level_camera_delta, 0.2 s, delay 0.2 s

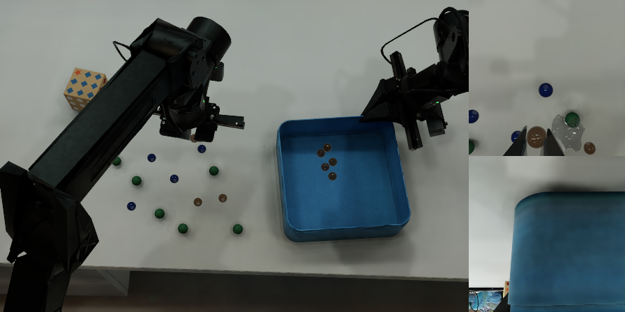R 199 817 429, -66 75 -4, 6 -1 -100, 3. L -83 803 389, 1 100 2, 98 -1 -19, 13. Camera 872, -2 91 40, 100 2 0

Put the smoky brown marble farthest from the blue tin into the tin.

R500500500500500500497 L555470487510498498487
